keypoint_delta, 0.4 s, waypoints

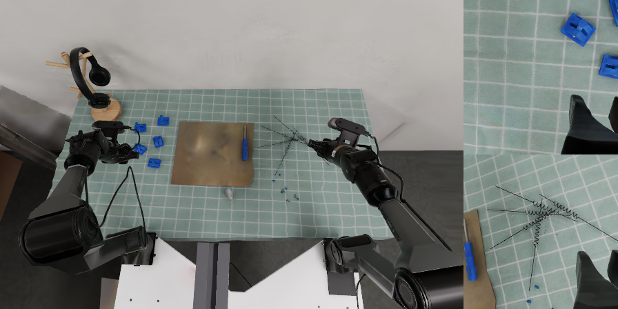R 279 707 316, 0 83 56, 94 19 -28, 18. L -355 772 311, -8 97 24, 100 9 -4, 26. Camera 910, 0 92 38, 100 0 0

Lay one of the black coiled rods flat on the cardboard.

R468533567512524464502519461 L521465428482467579474462565
